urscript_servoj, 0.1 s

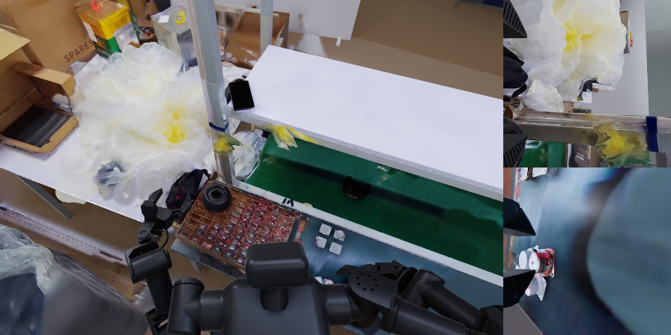R joints -70 -126 116 -137 157 5 -37, 152 -288 55, 18 65 -74, -97 25 -1, 43. L joints 3 14 34 -144 7 62 -43, 485 337 250, 93 -26 -26, -28 -96 -3, 108. Camera -156 47 1299, 57 -1 -82, -5 -100 -2
servoj([-1.2198, -2.2020, 2.0258, -2.3870, 2.7329, 0.0792, -0.6412]) # right
rq_move(153) # right
servoj([0.0452, 0.2485, 0.5860, -2.5063, 0.1305, 1.0874, -0.7540]) # left
rq_move(0) # left

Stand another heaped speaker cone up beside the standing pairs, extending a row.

servoj([-1.1629, -2.1883, 2.0300, -2.3944, 2.7595, 0.0996, -0.5990]) # right
